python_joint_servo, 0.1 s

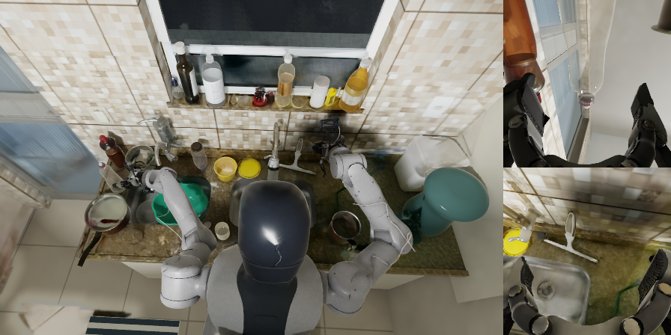R joints -17 -42 54 -110 -37 32 81, 557 -235 335, 81 13 -57, 16 -99 1, 121. L joints 46 -93 -129 -72 -58 -42 28, 477 658 136, 19 95 -24, -98 20 2, 95. Camera -142 26 1286, 51 3 -86, 4 -100 0
right.servo_j([-0.295, -0.738, 0.936, -1.912, -0.645, 0.552, 1.415])
right.gripper.move(0.121)
left.servo_j([0.802, -1.615, -2.244, -1.259, -1.008, -0.724, 0.497])
left.gripper.move(0.095)

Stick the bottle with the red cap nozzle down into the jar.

left.servo_j([0.789, -1.595, -2.255, -1.219, -1.028, -0.721, 0.472])
